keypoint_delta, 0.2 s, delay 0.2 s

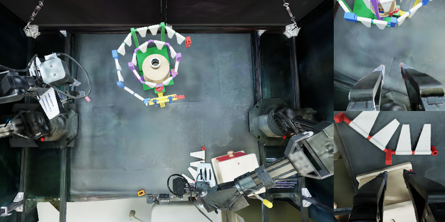R 170 771 -187, 16 98 8, -2 -8 100, 24. L -246 559 116, 49 85 20, 39 -2 -92, 23. Camera 857, 2 100 9, 100 -2 0

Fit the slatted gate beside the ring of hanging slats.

R501500493498500496499499505 L500500500502500496498500504
